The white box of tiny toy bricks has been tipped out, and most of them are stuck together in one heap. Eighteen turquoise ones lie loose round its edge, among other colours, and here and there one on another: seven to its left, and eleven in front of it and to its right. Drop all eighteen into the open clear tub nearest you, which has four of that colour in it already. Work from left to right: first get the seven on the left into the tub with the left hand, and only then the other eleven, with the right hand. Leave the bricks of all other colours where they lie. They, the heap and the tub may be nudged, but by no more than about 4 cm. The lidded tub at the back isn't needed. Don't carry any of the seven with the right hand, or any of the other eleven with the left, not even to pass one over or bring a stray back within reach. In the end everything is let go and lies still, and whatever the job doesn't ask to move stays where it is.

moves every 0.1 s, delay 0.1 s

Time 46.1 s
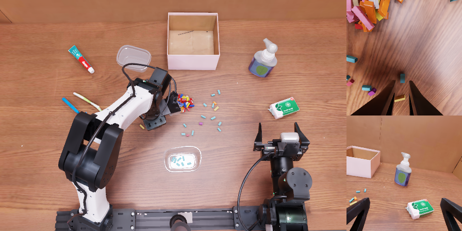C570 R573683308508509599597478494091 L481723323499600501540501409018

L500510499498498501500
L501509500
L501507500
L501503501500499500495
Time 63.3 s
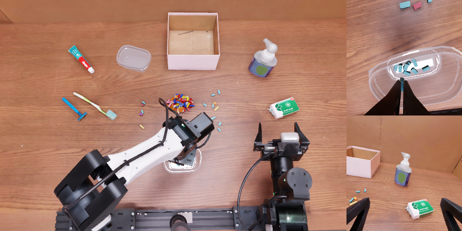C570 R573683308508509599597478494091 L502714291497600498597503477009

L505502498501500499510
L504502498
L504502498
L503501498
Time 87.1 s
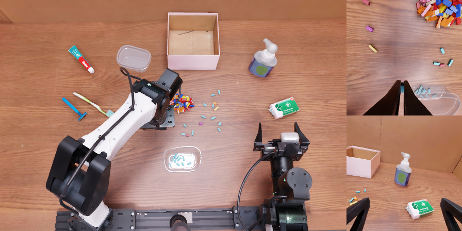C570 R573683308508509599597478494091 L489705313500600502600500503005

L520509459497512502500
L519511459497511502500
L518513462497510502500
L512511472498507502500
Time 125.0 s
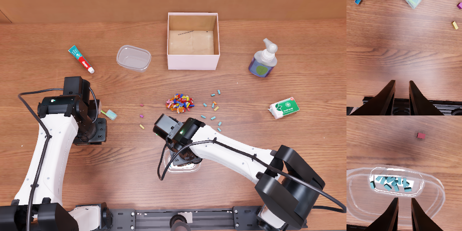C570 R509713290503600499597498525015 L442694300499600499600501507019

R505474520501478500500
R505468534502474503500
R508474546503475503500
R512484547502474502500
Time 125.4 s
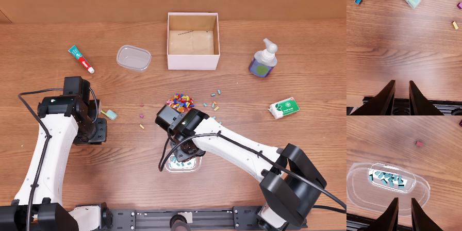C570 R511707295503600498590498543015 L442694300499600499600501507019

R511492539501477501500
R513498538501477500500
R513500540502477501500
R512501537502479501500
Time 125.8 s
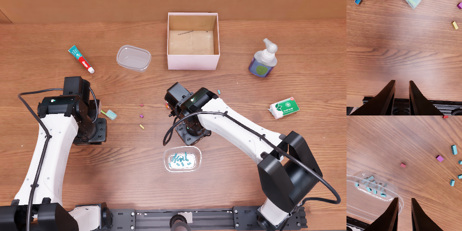C570 R515707307502600498579499561015 L442694300499600499600501507019

R513505537502479501500
R510507538502479501500
R510508537502480501500
R507503527502485501500
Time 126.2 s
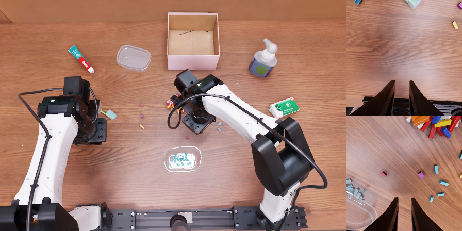C570 R520711316503600497567501574015 L442694300499600499600501507019

R505502523504487501500
R503502522505489502500
R504504522505491502500
R506504519504492501500
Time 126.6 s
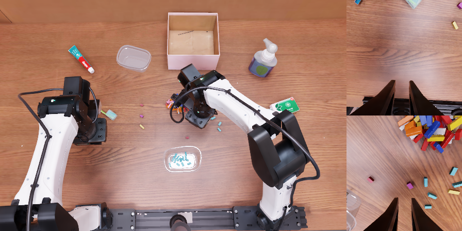C570 R522714322501600498556501583015 L442694300499600499600501507019

R506504515503493500500
R506503513503494500500
R506504512503495500500
R507504511502496500500
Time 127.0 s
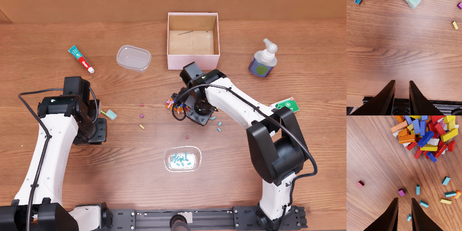C570 R522716325499600501550499586015 L442694300499600499600501507019

R508506509501496499500
R508505507
R507503506
R506501505
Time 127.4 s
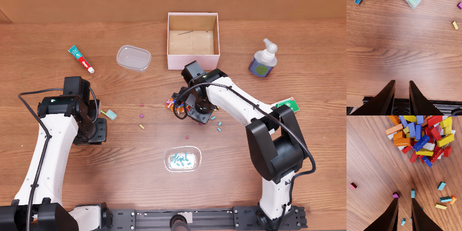C570 R523718327499600502547499588015 L442694300499600499600501507019

R506500505
R506500505
R506500505
R504500504
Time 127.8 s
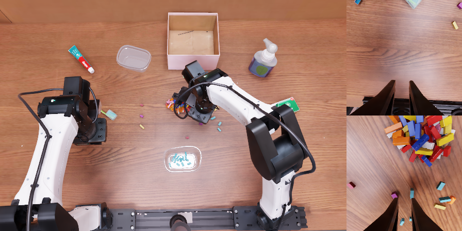C570 R523718327499600502546499589015 L442694300499600499600501507019

R502499503
R501499502
R500498502
R500499502
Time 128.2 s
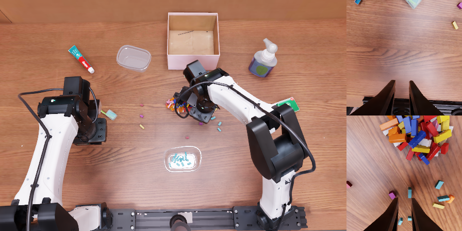C570 R524718327499600502546499589015 L442694300499600499600501507019

R500499502
R500499501
R499498501
R499499501
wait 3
R502504503500501500500
R506510505499502500500
R507514503497501499500
R506516499496500498500
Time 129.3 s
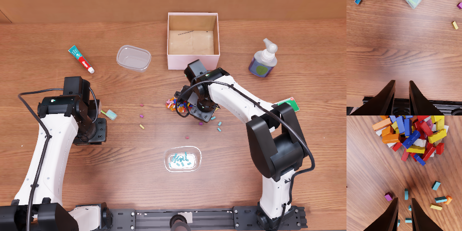C570 R525720329500600502548498588015 L442694300499600499600501507019

R502514497496499498500
R500512496497499498500
R500509497
R500507497498500499500
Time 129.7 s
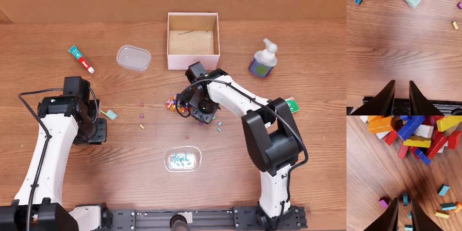C570 R527724328502600498548501588015 L442694300499600499600501507019

R500505497498500499495
R500504497498500499495
R499502497499500500495
R499502497499500500495
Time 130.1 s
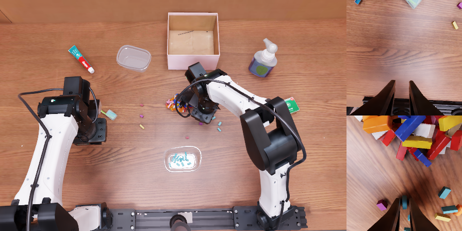C570 R527725328502600498548501588010 L442694300499600499600501507019

R499502497
R499502497
R500502497
R500502497
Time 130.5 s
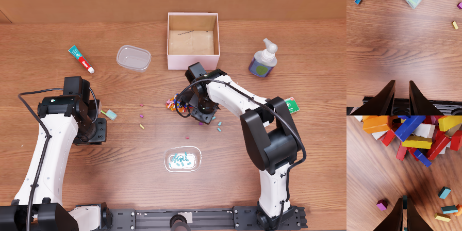C570 R527725328502600498548501588004 L442694300499600499600501507019

R500502497
R500496499500500501500
R499489502502500501500
R499481502504500502500
R498474503505500503500
R499464501506500503500
R500454499507500504500
R499460501507500504500
R499471502506500503500
R499482501504500502500
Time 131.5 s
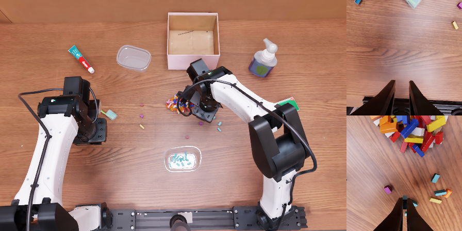C570 R527717328501600501548499588004 L442694300499600499600501507019

R499485500503500502500
R500485501503500502500
R500485501503500502500
R499487501503500502500
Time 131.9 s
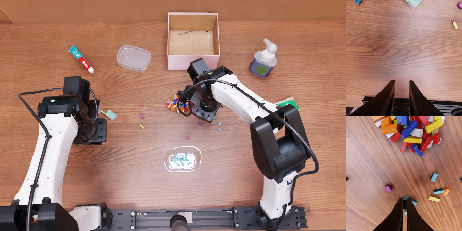C570 R527716328500600502548498588004 L442694300499600499600501507019

R499491500
R500497499
hold
R500502498
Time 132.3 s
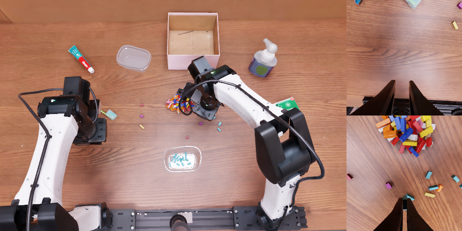C570 R526713329499600505548496588004 L442694300499600499600501507019

R500502498
R500502498
R500502498
R500501499
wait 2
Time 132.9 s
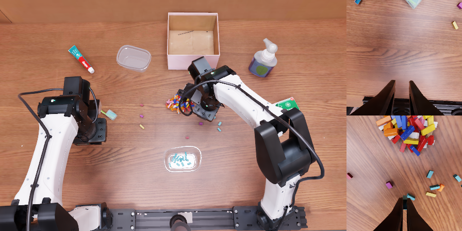C570 R527713328499600504548497588004 L442694300499600499600501507019

hold
R495492489499502500500
R490484479499504500500
R485480469499505500500
R480480466501506500500
R483485467500507500500
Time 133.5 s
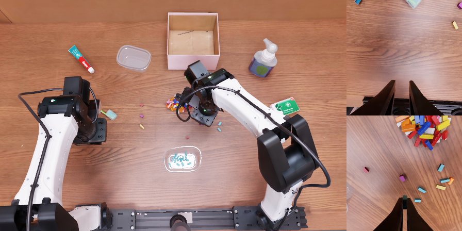C570 R524709321500600502549498587004 L442694300499600499600501507019

R484491466499508500500
R484494464499508500500
R484496465499508499500
R484499464499508499500
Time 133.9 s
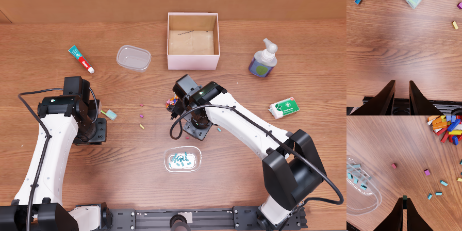C570 R518705309500600502552498585004 L442694300499600499600501507019

R485503466499508500500
R486506468500508500500
R490504479500507500500
R490507486501507500500
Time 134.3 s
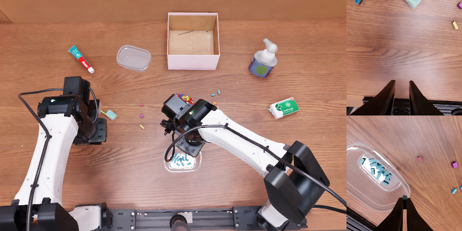C570 R514706297502600500555499583004 L442694300499600499600501507019

R492510490501506501500
R493512489500505500500
R494510490500504500500
R493508493501504501500
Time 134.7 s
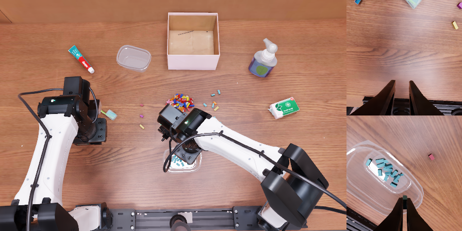C570 R512709293503600499559499581004 L442694300499600499600501507019

R494508493501503500500
R495508494
R495508494500502500500
R495508495
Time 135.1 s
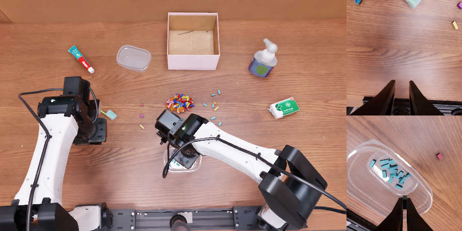C570 R511711291503600500560499580004 L442694300499600499600501507019

R496507496
R496506497500502500512
R497505498500502500512
R497504499500501500507
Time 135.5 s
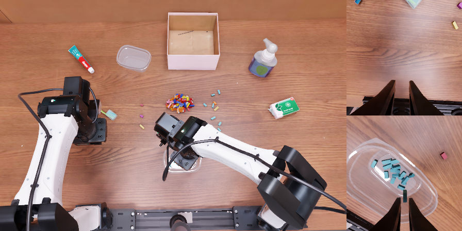C570 R511712290503600500561499579012 L442694300499600499600501507019

R497504499
R497504500
R498504499
R500504500
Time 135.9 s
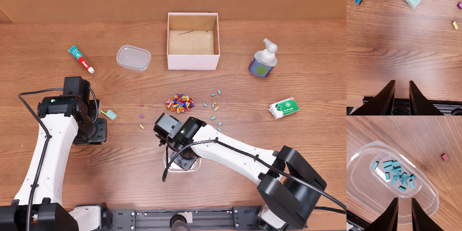C570 R510712290502600500562499579016 L442694300499600499600501507019

R500504499
R501503500
R501503500
R501503500
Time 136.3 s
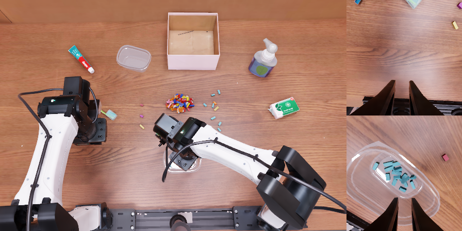C570 R510713290502600500562499579016 L442694300499600499600501507019

hold
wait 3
R502490505500502500500
R503480510500504500500
R505474523501504501500
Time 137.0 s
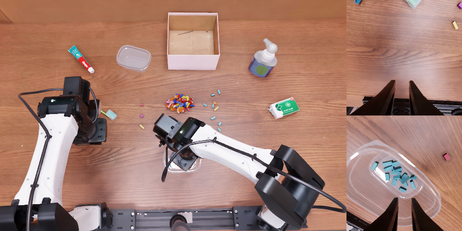C570 R511713289504600499562499578016 L442694300499600499600501507019

R504472538503505503500
R506476538503504503500
R508485539502502501500
R510490541
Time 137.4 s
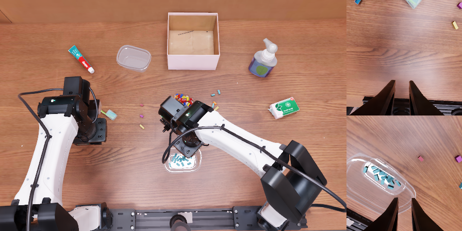C570 R513706299502600499568499573016 L442694300499600499600501507019

R512493546501500501500
R508493533
R508495532501498501500
R509497535501499501500
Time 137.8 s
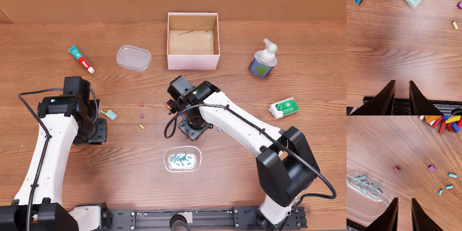C570 R516706310502600499571499571016 L442694300499600499600501507019

R511500543501500501500
R510499532
R509501531501499501500
R509503534502499501500
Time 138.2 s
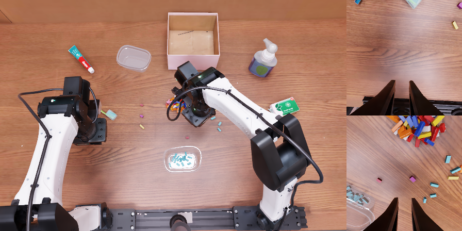C570 R520708321502600498572500569016 L442694300499600499600501507019

R510506539502500501500
R510504530
R507505526
R504504523503499501500
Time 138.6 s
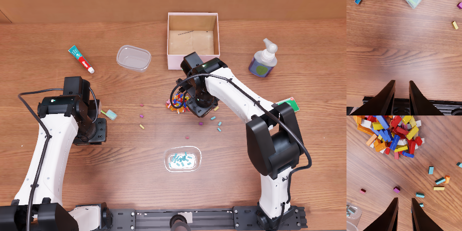C570 R523712329503600497574500567016 L442694300499600499600501507019

R504505523504500502500
R505505521504500502500
R505502519503500501500
R504501516
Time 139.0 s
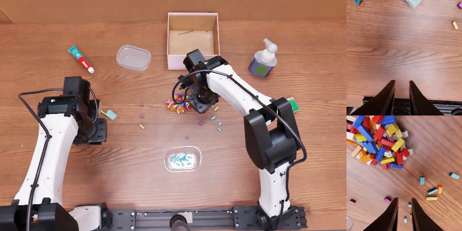C570 R524716334502600499575500567016 L442694300499600499600501507019

R503501515503499501500
R503500516504499501500
R504500515503499501500
R504501514
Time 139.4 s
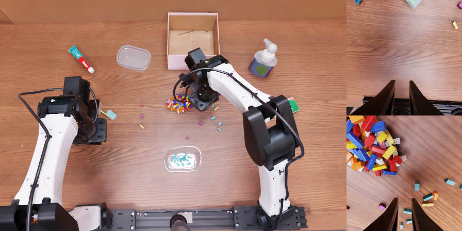C570 R525717336501600500575499566016 L442694300499600499600501507019

R503499513
R502496512503499501500
R501494510503499501500
R501494510503499501500
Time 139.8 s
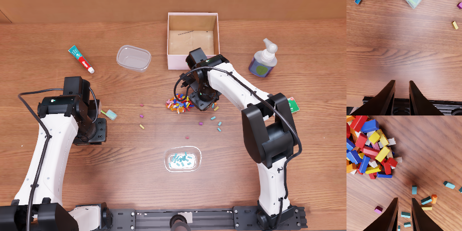C570 R525719337501600499575499566016 L442694300499600499600501507019

R502494509503499501500
R502494509503499501500
R501494508
R500495506
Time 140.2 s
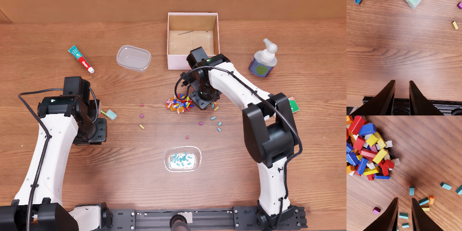C570 R526719339501600501575499566016 L442694300499600499600501507019

R500496503
R500498501
hold
hold
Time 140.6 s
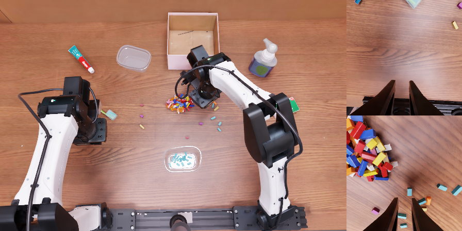C570 R526718340500600502574499567016 L442694300499600499600501507019

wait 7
R503504501499502500500
R507510503498503499500
R507514501497503499500
R505519499496503498500
R502522496495502498500
R502524494494501497500
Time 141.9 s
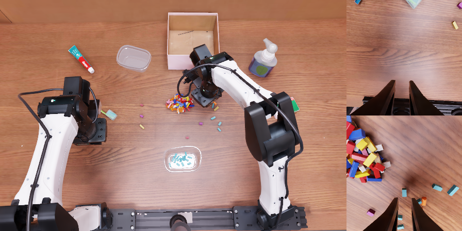C570 R527719341500600501575499566016 L442694300499600499600501507019

R502521494495501497500
R502518494495501498500
R501515495496501498495
R501513495496501498495
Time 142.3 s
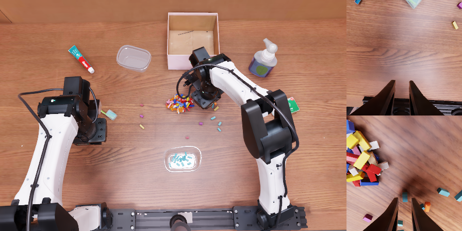C570 R528723340501600499575500566015 L442694300499600499600501507019

R501512496496501498495
R501511496497501499495
R501510496497501499495
R501510495497501499500
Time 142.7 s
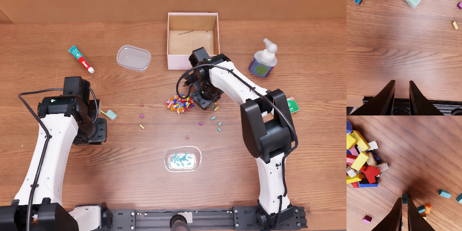C570 R528723340502600498575500566004 L442694300499600499600501507019

R501510495497501499500
R501507496
R501507496
R501507496
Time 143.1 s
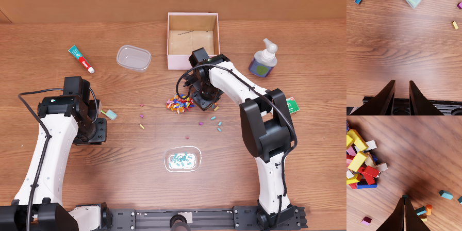C570 R528724340502600498576500565001 L442694300499600499600501507019

R500500498500500500500
R499494500501500500500
R499486500502500501500
R499478501504500501500
R500468500505500502500
R501458498506500502500
R500459500506500503500
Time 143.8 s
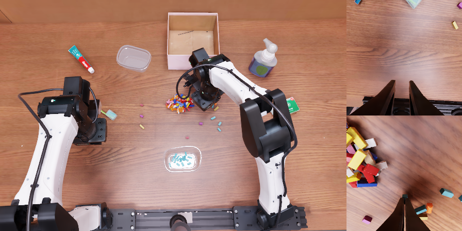C570 R528723339502600496576500565001 L442694300499600499600501507019

R498462504508500503500
R497470504507499503500
R498474503506499503500
R498474503506499503500
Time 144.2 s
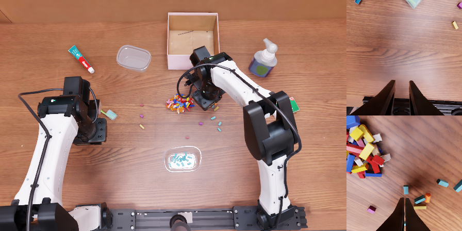C570 R528720338502600497576500564001 L442694300499600499600501507019

R498474503506499503500
R498477503505499502500
R499484501503499501500
R500493500
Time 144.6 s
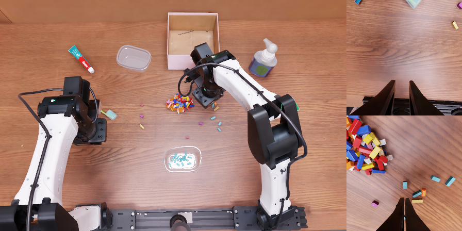C570 R528714339500600502576499564001 L442694300499600499600501507019

R500498501
hold
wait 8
R493499497501498500516
R487500493501496500516
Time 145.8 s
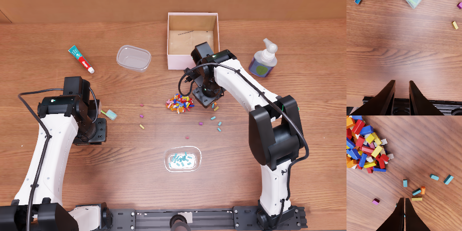C570 R528714339500600502576499565005 L442694300499600499600501507019

R485501491500495500508
R491506493499496500500
R499510498
R503513501
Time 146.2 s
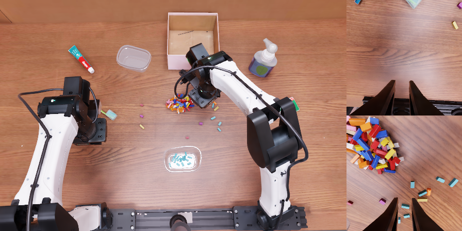C570 R524713338500600503574498568016 L442694300499600499600501507019

R504515502
R505517502
R506519502
R507520501497500498500
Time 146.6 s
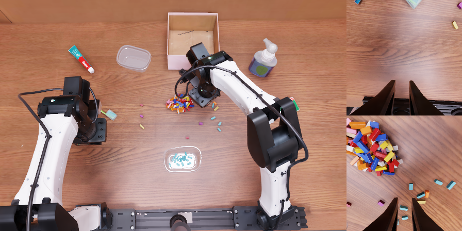C570 R524713339499600505573498569016 L442694300499600499600501507019

R506520499497500498500
R504520498496500498500
R504520497496501498500
R504520497496501498500
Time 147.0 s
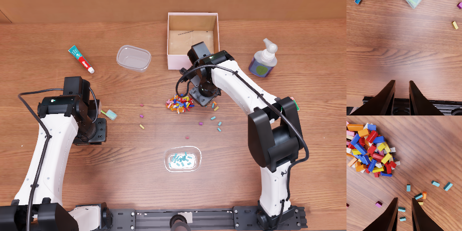C570 R525713340498600506572497569016 L442694300499600499600501507019

R504520497496501498500
R505519496496501498500
R504515496496501498500
R502508498
hold
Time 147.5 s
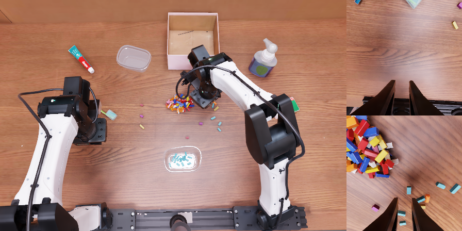C570 R526717339500600502573499569016 L442694300499600499600501507019

hold
hold
R502505503500502500500
R505512505499504500500
R505516502497505499500
